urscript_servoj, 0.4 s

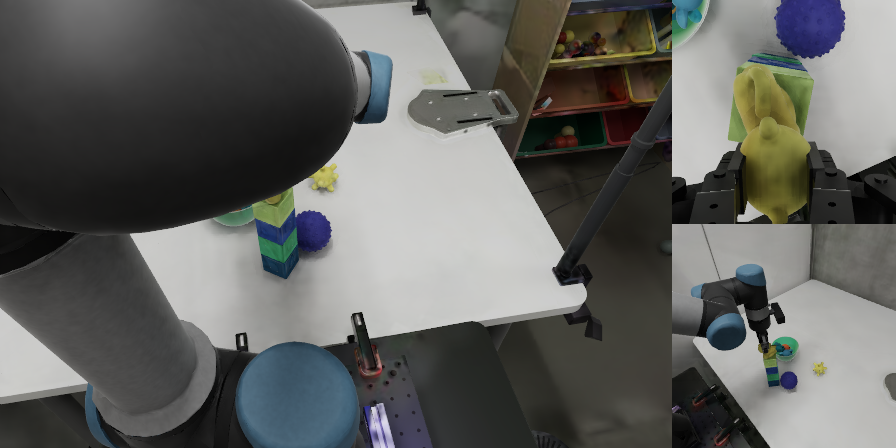R joints -200 -94 128 -124 -90 7, 415 -4 277, 0 0 -100, -45 -89 0, 27. Camera -199 4 864, 63 -12 -76, -19 -98 0
servoj([-3.4826, -1.6475, 2.2375, -2.1595, -1.5660, 0.1222])
rq_move(175)

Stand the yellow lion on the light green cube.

servoj([-3.4830, -1.6441, 2.2389, -2.1624, -1.5653, 0.1236])
rq_move(235)
